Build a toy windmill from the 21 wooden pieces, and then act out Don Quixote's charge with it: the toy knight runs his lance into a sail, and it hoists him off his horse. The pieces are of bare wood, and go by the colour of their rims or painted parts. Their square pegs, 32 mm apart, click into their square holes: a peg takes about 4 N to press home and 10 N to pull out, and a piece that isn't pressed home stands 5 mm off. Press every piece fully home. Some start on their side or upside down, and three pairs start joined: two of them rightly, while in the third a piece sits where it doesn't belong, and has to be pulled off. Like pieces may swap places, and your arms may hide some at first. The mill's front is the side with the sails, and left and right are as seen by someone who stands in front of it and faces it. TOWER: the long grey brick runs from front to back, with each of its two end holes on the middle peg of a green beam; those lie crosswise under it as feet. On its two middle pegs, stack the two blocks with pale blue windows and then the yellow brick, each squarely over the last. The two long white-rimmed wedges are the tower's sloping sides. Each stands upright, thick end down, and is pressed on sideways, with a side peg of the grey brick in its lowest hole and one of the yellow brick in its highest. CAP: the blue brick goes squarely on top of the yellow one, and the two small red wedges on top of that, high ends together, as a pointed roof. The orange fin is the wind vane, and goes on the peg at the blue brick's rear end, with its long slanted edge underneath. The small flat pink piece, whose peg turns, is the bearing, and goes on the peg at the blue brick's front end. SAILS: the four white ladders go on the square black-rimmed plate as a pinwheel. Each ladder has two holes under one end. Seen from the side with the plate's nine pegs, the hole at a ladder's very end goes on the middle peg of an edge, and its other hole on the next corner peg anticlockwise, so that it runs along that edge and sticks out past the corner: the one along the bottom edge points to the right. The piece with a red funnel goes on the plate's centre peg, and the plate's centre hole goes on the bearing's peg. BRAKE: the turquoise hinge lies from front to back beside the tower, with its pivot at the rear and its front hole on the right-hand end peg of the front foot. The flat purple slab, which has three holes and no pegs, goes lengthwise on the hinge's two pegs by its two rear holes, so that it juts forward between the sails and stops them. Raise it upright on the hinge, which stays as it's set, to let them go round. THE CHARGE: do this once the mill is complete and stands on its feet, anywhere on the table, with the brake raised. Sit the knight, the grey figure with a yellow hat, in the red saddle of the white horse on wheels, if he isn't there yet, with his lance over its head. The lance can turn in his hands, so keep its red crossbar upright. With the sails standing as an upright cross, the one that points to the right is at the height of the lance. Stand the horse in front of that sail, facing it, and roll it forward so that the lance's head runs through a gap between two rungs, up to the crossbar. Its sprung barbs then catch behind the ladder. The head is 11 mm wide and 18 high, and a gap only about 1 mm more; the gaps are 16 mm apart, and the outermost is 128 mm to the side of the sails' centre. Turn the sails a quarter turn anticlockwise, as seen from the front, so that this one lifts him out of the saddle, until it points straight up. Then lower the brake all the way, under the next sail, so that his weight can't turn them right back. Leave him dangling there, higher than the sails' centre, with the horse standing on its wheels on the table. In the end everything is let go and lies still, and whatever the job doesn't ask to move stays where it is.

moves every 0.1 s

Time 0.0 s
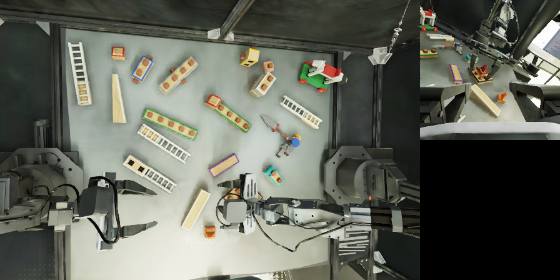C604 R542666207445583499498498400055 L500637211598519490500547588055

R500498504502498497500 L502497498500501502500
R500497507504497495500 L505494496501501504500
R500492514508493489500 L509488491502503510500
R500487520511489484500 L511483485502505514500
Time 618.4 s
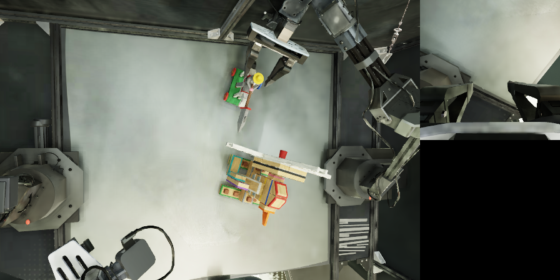C604 R561645287477570432405499531054 L468632190501600496449504586049

R505483515
R505481517
R506482515
R505484513
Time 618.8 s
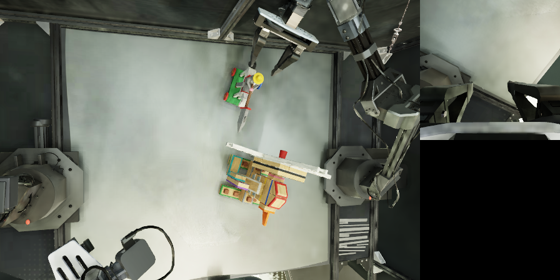C604 R563640292477570432405500532054 L468632190501600496449504586049

R505482506
R504480500500500501500
R505476492501501502477
R506471486502502503477
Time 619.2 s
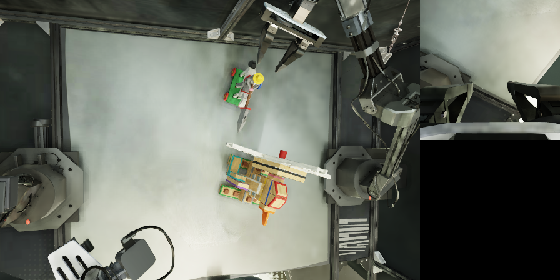C604 R565634292476569431405500532038 L468632190501600496449504586049

R508468478505502505487
R508471471507502506500
R505483467510502508500
R502493464512502509500
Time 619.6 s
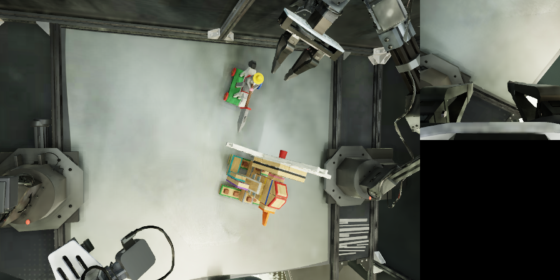C604 R568627286470571437407491535032 L468632190501600496449504586049

R491509459515501510500
R483519458517501511500
R477527460517500510500
R474527463516500508500
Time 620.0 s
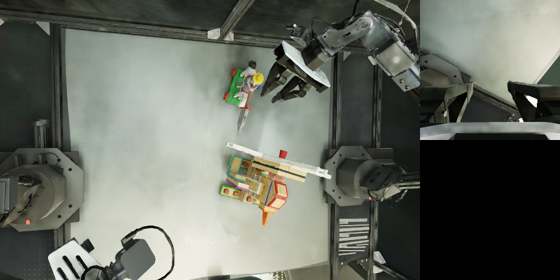C604 R562634272458578454410470532032 L468632190501600496449504586049

R478521471511500505500
R483515478507500504500
R492507487504500502500
R496502492
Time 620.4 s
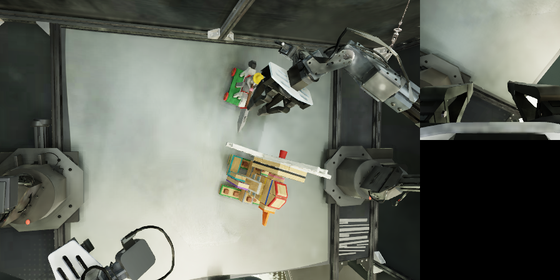C604 R557639267455580461411465530032 L468632190501600496449504586049

R498499495
R499499494
R499499494
R499499494
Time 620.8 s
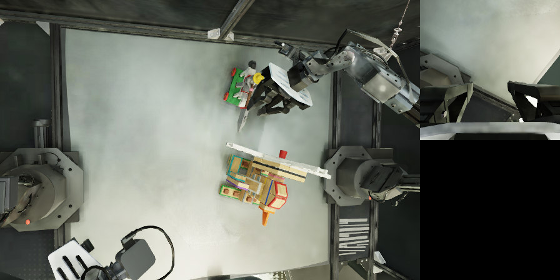C604 R557639266454580461412464530032 L468632190501600496449504586049

R500498495
R500499498
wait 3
R499501499
R498502499
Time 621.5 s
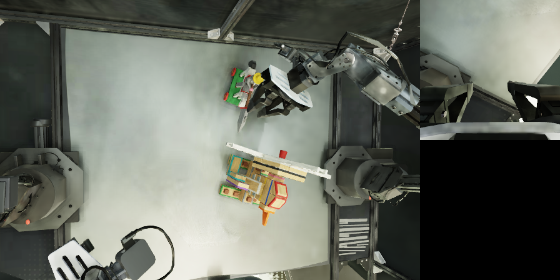C604 R557639265454580461412464529032 L468632190501600496449504586049

R497505497
R496508497
R494511495
R493514495
